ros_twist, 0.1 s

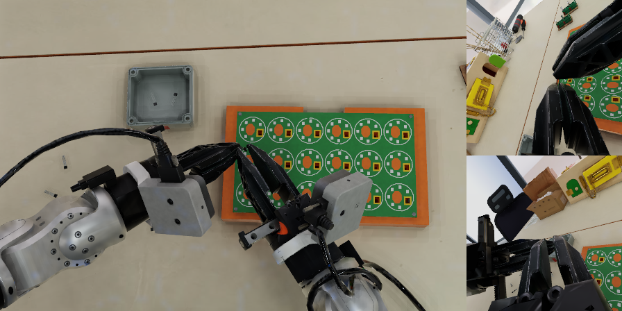R 314 22 122, 85 53 2, 50 -80 -32, 9. L 324 42 111, 50 -80 -32, -75 -23 -62, 2. Camera 163 -12 690, 26 9 -96, 1 -100 -8

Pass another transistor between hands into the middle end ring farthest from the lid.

right_twist: {linear: {x: -0.004, y: -0.005, z: 0.001}, angular: {x: 0.00, y: 0.00, z: 0.00}}
right_gripper: {position: 0.010}
left_twist: {linear: {x: 0.000, y: 0.000, z: 0.000}, angular: {x: 0.00, y: 0.00, z: 0.00}}
left_gripper: {position: 0.000}
